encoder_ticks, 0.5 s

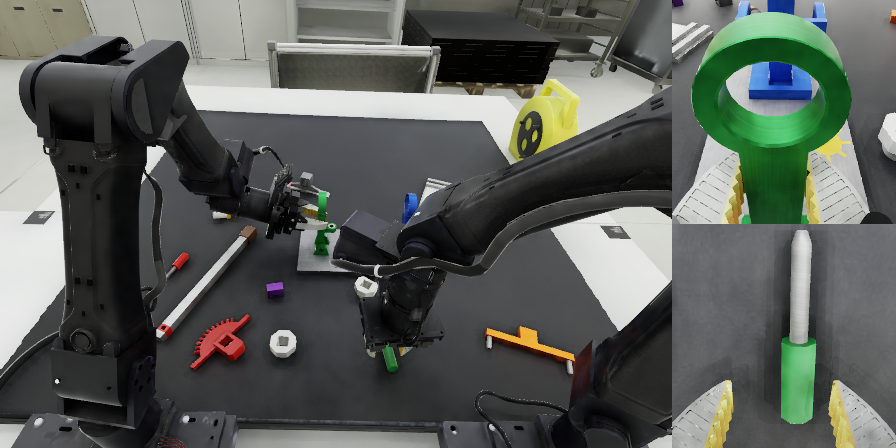R joints 60 91 43 -38 -1 51, 127 -51 36, 3 6 -100, 15 -99 -5, 39. L joints -4 121 58 -2 72 62, 356 63 90, 3 -96 -28, -100 -3 1, 22. Camera -155 38 522, 76 -1 -65, 2 -100 4
2734,3078,2533,1613,2040,2624,39,2007,3420,2711,2022,2866,2758,22

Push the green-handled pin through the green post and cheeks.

2737,3112,2492,1670,2038,2627,39,2007,3420,2711,2022,2866,2758,0
